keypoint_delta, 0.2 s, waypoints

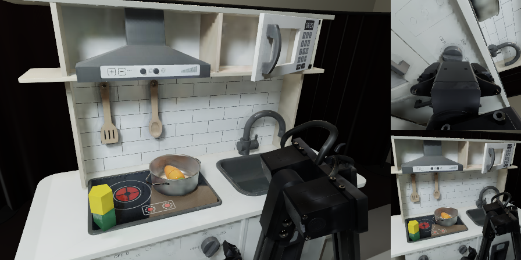R 64 415 359, -5 19 98, 46 -87 19, 55. Camera 356, 1 37 93, 100 -3 0

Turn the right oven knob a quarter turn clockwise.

R493502516495504499499496502
